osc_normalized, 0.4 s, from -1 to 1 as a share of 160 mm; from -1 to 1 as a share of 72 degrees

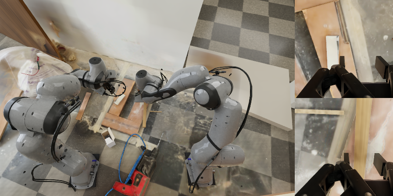R 459 -26 42, -3 -5 -100, 6 100 -5, 50. L 487 243 146, 0 -1 -100, 57 82 -1, 59. Camera -118 -38 1192, 46 0 -89, -2 -100 0

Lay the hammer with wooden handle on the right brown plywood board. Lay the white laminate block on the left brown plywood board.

[-0.021, -0.026, 0.290, 0.000, 0.002, 0.000, -0.11, 0.000, 0.000, 0.000, 0.000, 0.000, 0.000, -0.33]
